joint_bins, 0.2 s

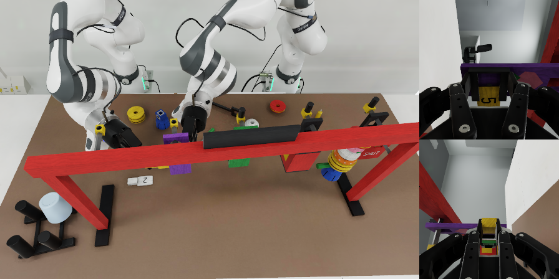R joints 7 8 0 -121 126 126 -52, 692 -180 285, 68 73 0, 2 -2 -100, 22. L joints -63 26 20 -95 125 141 -53, 683 -85 285, 99 -17 0, 0 0 100, 52. Camera 1047 -42 876, -58 3 -81, 3 100 2

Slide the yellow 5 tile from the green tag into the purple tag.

129 129 129 129 128 129 129 0 128 128 128 128 128 128 128 33
